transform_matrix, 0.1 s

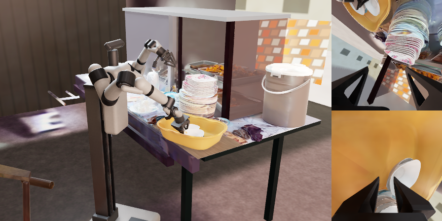R 424 9 37, 18 40 -90, 39 81 44, 35. L 278 256 374, 78 2 -63, -34 85 -40, 89. Camera 913 -1656 799, -32 88 -34, 94 34 0
right matrix: -0.906 0.385 0.176 0.424 0.423 0.813 0.399 0.009 0.011 0.436 -0.900 0.037; gripper: 0.035
left matrix: -0.528 -0.341 0.778 0.278 -0.523 0.852 0.019 0.256 -0.669 -0.397 -0.628 0.374; gripper: 0.089

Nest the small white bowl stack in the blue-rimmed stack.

right matrix: -0.904 0.381 0.192 0.427 0.427 0.811 0.401 0.010 -0.003 0.445 -0.896 0.038; gripper: 0.036
left matrix: -0.527 -0.342 0.778 0.278 -0.523 0.852 0.020 0.256 -0.670 -0.396 -0.628 0.374
